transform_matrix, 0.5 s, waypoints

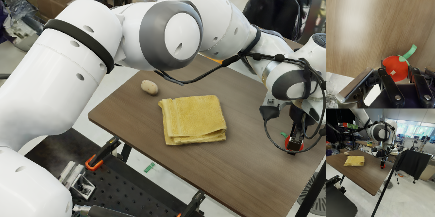R 685 -194 33, -4 -2 -100, 95 31 -4, 40. Camera -90 -388 943, 52 44 -73, 65 -76 0
matrix: -0.311 0.950 -0.039 0.685 0.950 0.311 -0.021 -0.194 -0.008 -0.043 -0.999 0.033; gripper: 0.040

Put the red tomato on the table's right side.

matrix: -0.312 0.950 -0.003 0.694 0.950 0.312 0.004 -0.194 0.005 -0.001 -1.000 0.016; gripper: 0.007
